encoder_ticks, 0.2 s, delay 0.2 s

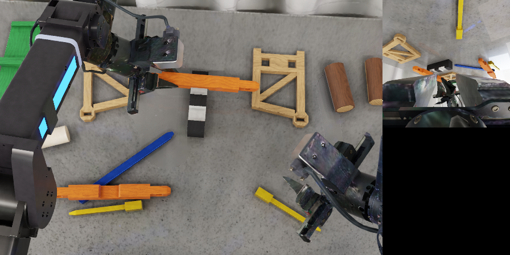R joints 1 103 39 8 -36 -43, 358 -151 125, 45 57 -69, -80 60 -3, 33. L joints -9 172 151 -60 43 82, 540 45 61, 2 -71 -71, 99 -6 9, 22. Camera 163 2 834, 35 1 -94, 2 -100 0
2055,3221,2493,2138,1639,1562,33,1946,4007,3771,1366,2538,2986,22

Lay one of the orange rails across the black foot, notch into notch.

2050,3228,2501,2125,1636,1582,34,1948,4012,3771,1369,2546,2987,0
